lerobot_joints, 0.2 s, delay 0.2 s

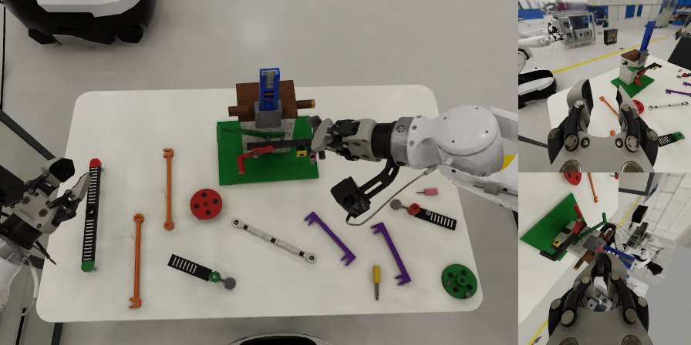R joints 31 -45 -42 -101 -87 -8 -19, 499 -72 295, 37 73 -58, 19 55 81, 9. L joints -71 -14 112 -103 12 -18 43, 469 356 281, 80 -59 -3, -59 -80 0, 41. Camera 186 53 897, 39 -2 -92, -6 -100 0
{"right_j1.pos": 30.8, "right_j2.pos": -44.7, "right_j3.pos": -42.0, "right_j4.pos": -101.3, "right_j5.pos": -87.0, "right_j6.pos": -8.2, "right_j7.pos": -18.9, "right_grip.pos": 7, "left_j1.pos": -71.1, "left_j2.pos": -14.3, "left_j3.pos": 111.7, "left_j4.pos": -102.7, "left_j5.pos": 11.7, "left_j6.pos": -18.0, "left_j7.pos": 43.3, "left_grip.pos": 32}

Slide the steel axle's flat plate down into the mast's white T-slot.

{"right_j1.pos": 20.1, "right_j2.pos": -50.8, "right_j3.pos": -31.8, "right_j4.pos": -85.6, "right_j5.pos": -82.5, "right_j6.pos": 2.7, "right_j7.pos": -29.4, "right_grip.pos": 0, "left_j1.pos": -71.1, "left_j2.pos": -14.3, "left_j3.pos": 111.7, "left_j4.pos": -102.7, "left_j5.pos": 11.7, "left_j6.pos": -18.0, "left_j7.pos": 43.3, "left_grip.pos": 31}
